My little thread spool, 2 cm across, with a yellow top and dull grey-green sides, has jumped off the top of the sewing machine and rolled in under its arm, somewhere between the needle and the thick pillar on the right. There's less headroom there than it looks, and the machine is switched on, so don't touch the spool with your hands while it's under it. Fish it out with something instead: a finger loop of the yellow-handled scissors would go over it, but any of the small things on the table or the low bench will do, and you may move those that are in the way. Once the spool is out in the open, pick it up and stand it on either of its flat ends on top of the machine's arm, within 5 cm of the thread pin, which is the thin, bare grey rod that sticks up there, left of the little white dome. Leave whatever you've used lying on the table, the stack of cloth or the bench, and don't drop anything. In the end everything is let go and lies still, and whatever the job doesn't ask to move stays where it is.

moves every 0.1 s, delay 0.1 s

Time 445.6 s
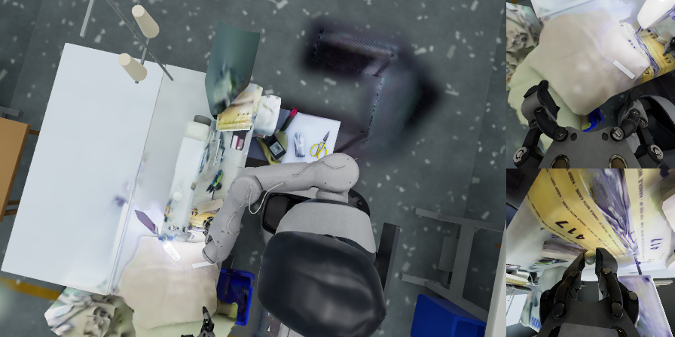C586 R448796206475593526426499432018e497701251 L437756112435560546558500581121e550738106

R499498501
hold
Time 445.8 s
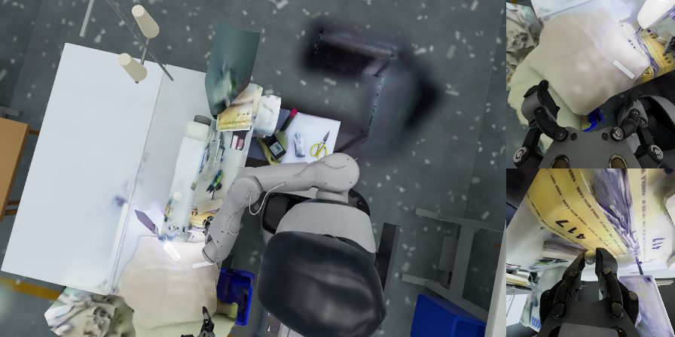C586 R447796207474593526427499432018e496700251 L437756112435560546558500581121e550738106

hold
hold
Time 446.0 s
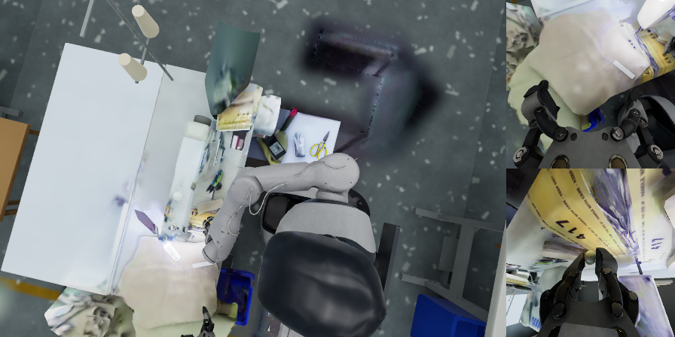C586 R448796206475593526427499432018e496700251 L437756112435560546558500581121e550738106

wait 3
R503493501495506498490
R505486503489511496490
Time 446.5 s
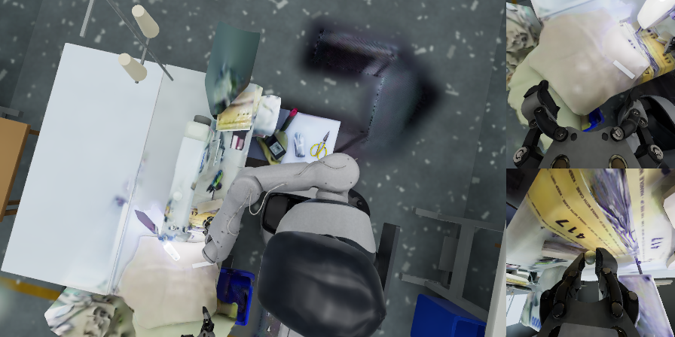C586 R449795206477594524425499434018e496699253 L437756112435560546558500581121e550738106

R502481506487513496490
R502480507487513495490
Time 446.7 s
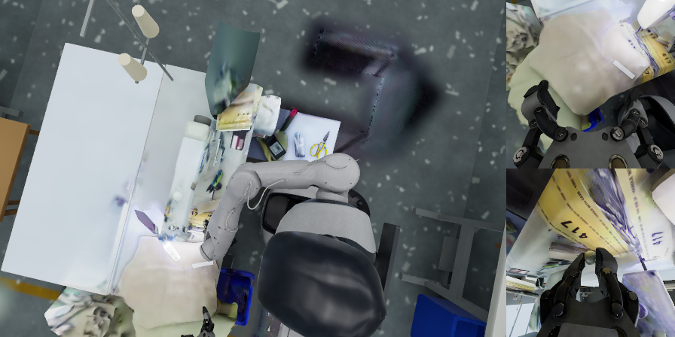C586 R450793206481596519420496440018e495697256 L437756112435560546558500581121e550738106

R503481506487513495490e498481527
R503481506487513495490e499481527
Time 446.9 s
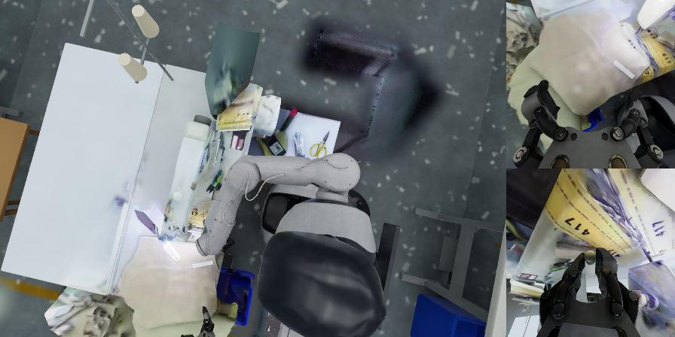C586 R451789207486598511415494449018e495695262 L437756112435560546558500581121e550738106

R502480508489513496490
R503480506488513496490
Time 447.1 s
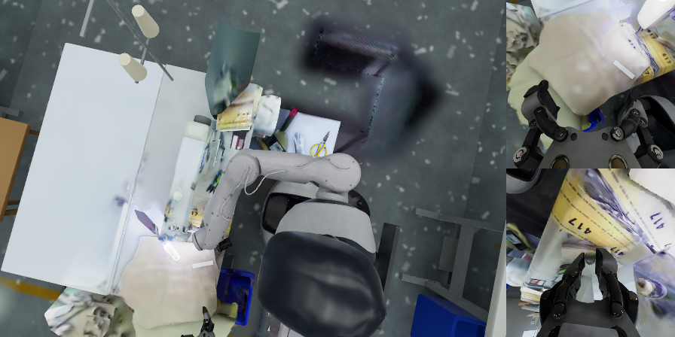C586 R452784208491600501409493460018e495691269 L437756112435560546558500581121e550738106

R504481505487513495490
R504481506487513495490
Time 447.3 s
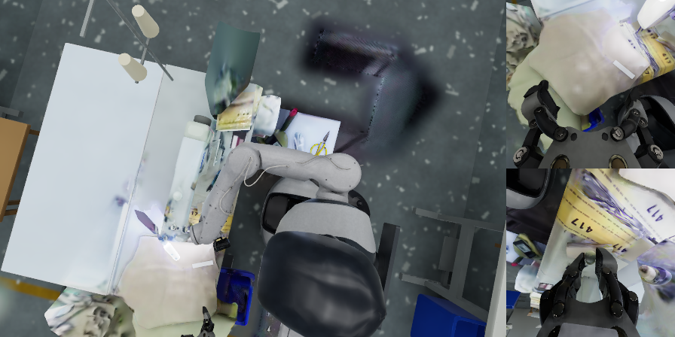C586 R453781208494600495406492467018e496690274 L437756112435560546558500581121e550738106

R503481506487514496490
R503481505487514496490
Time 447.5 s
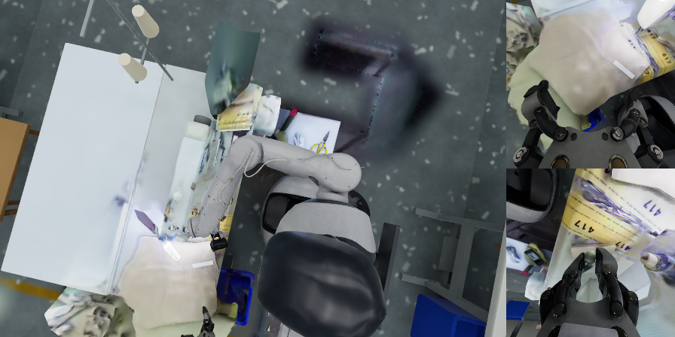C586 R454778209496599486403493477018e497689280 L437756112435560546558500581121e550738106

R502481506487514497490
R501480507487514498490
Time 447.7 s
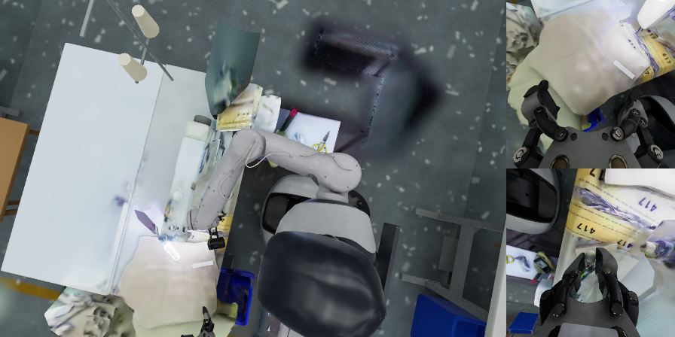C586 R455774209497597477401494487018e499689286 L437756112435560546558500581121e550738106

R500480507487514499490
R499480507488515500490
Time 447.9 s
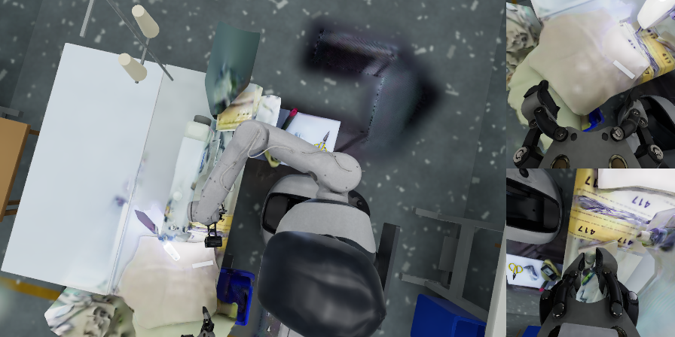C586 R455770210495595469400495498018e502688292 L437756112435560546558500581121e550738106

R498480507488515501490
R498480507489515502490
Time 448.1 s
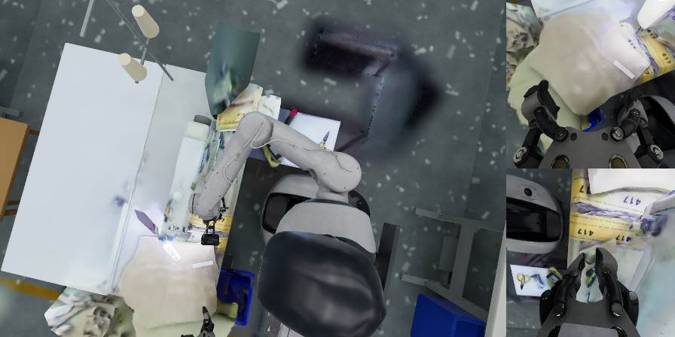C586 R454765211491592461401494509018e505688298 L437756112435560546558500581121e550738106

R497482508489515503490
R496482508490515504490
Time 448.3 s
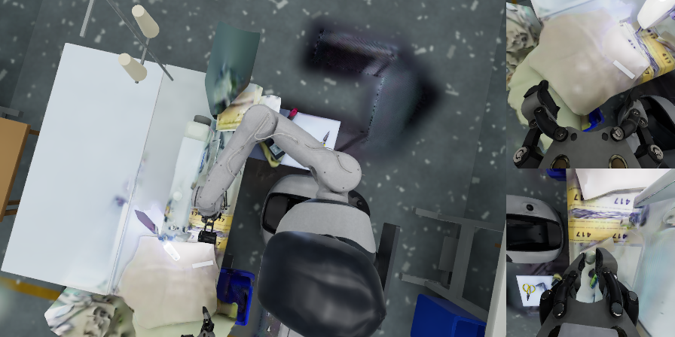C586 R453761212484588456402493521018e509689303 L437756112435560546558500581121e550738106

R495482509490516504490
R495481507490515505490
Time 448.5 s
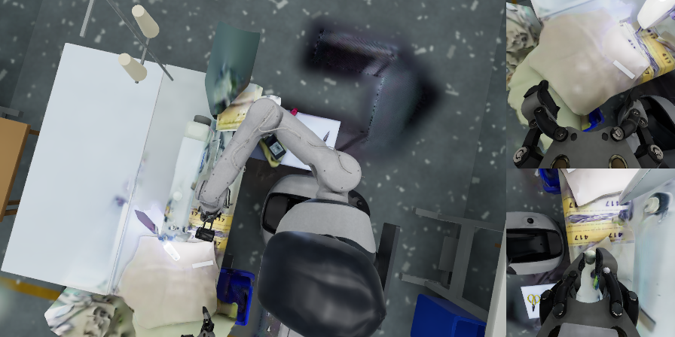C586 R452757214476584452406492533018e513689307 L437756112435560546558500581121e550738106

R496482507491515505490
R496483507491515504490
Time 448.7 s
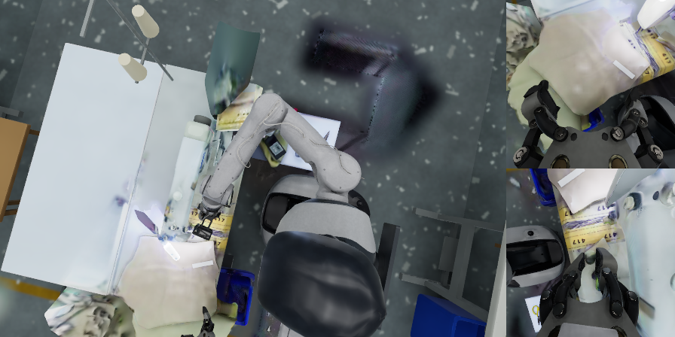C586 R450753215467580449410491544018e516690311 L437756112435560546558500581121e550738106

R495482507490515504490e519512514
R495482508490516505490e518513512
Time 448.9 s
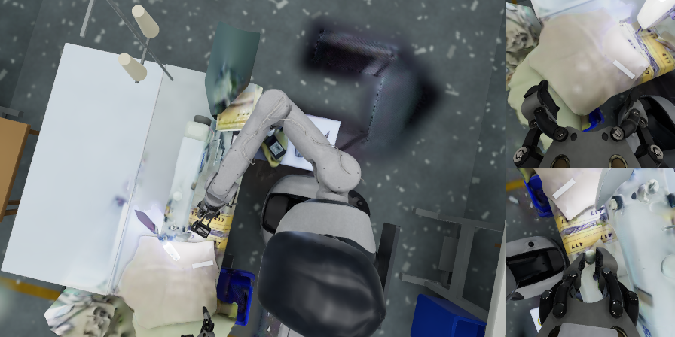C586 R449749217459575448416492554018e520691314 L437756112435560546558500581121e550738106

R496483507491516505490
R496483507491515505490
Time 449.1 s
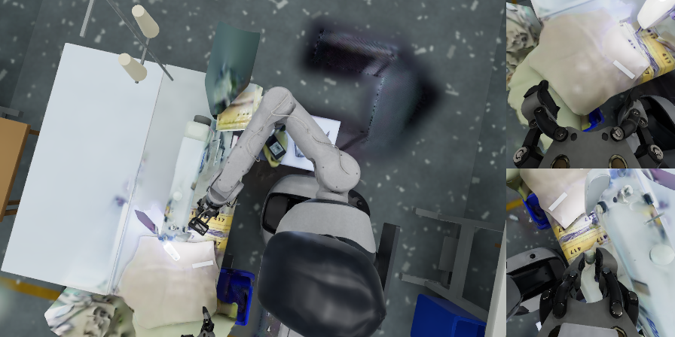C586 R447744219448569449426493567018e524693317 L437756112435560546558500581121e550738106

R493484506491515505490
R492486506491515505490
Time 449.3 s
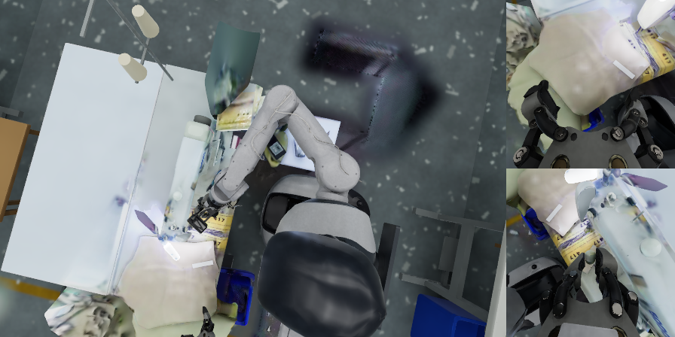C586 R445741220441564451432494573018e526694318 L437756112435560546558500581121e550738106

R489489504492515506490
R485491504493515507490
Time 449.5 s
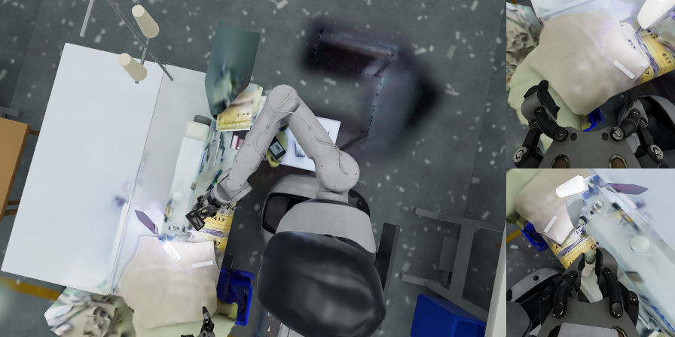C586 R442737222431557456444496583018e527697318 L437756112435560546558500581121e550738106

R480496502494515507490
R477499499494515508490
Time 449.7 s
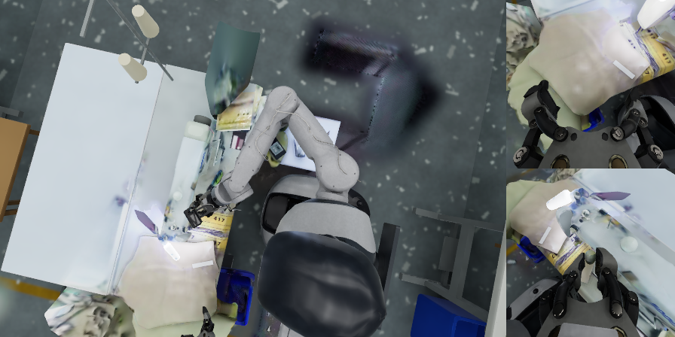C586 R439736224425553461452497588018e527698317 L437756112435560546558500581121e550738106

R476503498495513507490e490525483
R479505497496510506490e491524483
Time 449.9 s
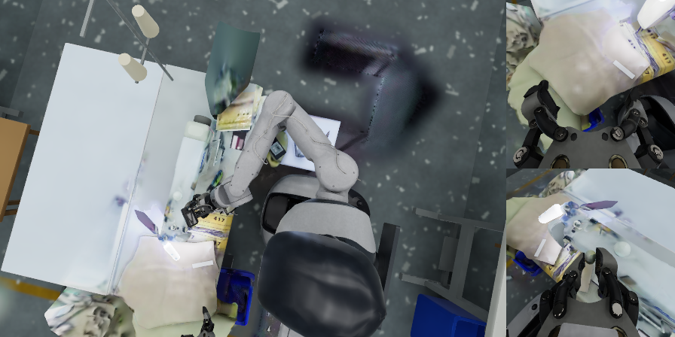C586 R434735224417546467462497592018e525702315 L437756112435560546558500581121e550738106

R482505498497509504490
R489504498498505502490
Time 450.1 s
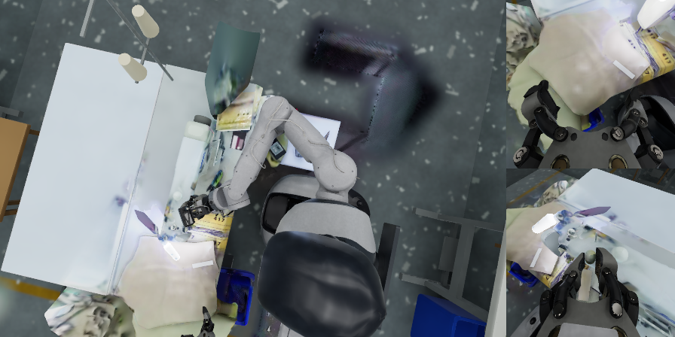C586 R429736225413541474471498596018e523706311 L437756112435560546558500581121e550738106

R491502497499504503490
R490503499499505503490
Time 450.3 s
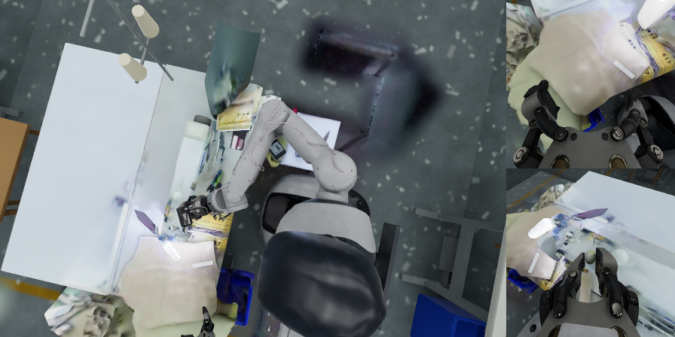C586 R427736225411539476474499597018e521708309 L437756112435560546558500581121e550738106

R491503498499504502490e499516489
R493503499499503502490e501516491
